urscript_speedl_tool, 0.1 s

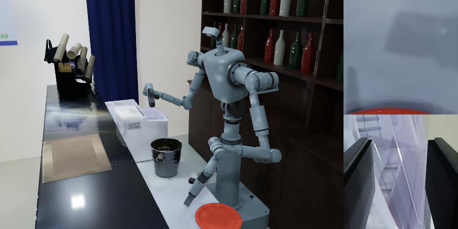R -133 650 1992, 15 18 -97, -8 -98 -19, 27. L 96 890 1247, -37 90 21, 48 -1 88, 88. Camera 953, 0 34 94, 100 0 0

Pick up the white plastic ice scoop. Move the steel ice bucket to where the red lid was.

speedl(in_tool([-0.128, -0.114, -0.157, 0.04, -0.24, 0.94]), a=5) # right
rq_move(178) # right
speedl(in_tool([0.235, 0.094, -0.113, -0.18, -0.36, 0.32]), a=5) # left
rq_move(1) # left
